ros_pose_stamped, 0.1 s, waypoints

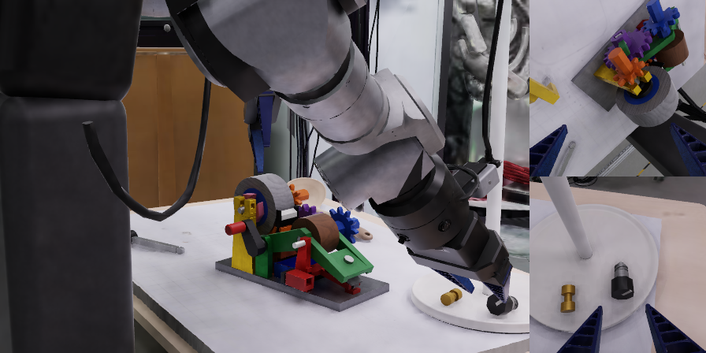R 403 -254 54, 74 18 -65, 24 -97 2, 45. L 316 158 164, -18 -53 -83, -31 -77 56, 102. Camera -261 -909 385, 47 86 -21, 88 -48 0
right_pose: {position: {x: 0.4028, y: -0.2535, z: 0.0538}, orientation: {x: -0.900, y: -0.115, z: -0.419, w: 0.044}}
right_gripper: {position: 0.0447}
left_pose: {position: {x: 0.3162, y: 0.1580, z: 0.1636}, orientation: {x: 0.940, y: -0.175, z: -0.040, w: 0.291}}
left_gripper: {position: 0.1021}

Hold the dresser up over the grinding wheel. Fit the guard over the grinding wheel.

right_pose: {position: {x: 0.4030, y: -0.2524, z: 0.0547}, orientation: {x: -0.900, y: -0.114, z: -0.419, w: 0.046}}
right_gripper: {position: 0.0439}
left_pose: {position: {x: 0.3224, y: 0.1672, z: 0.1642}, orientation: {x: 0.939, y: -0.196, z: -0.025, w: 0.282}}
left_gripper: {position: 0.1033}
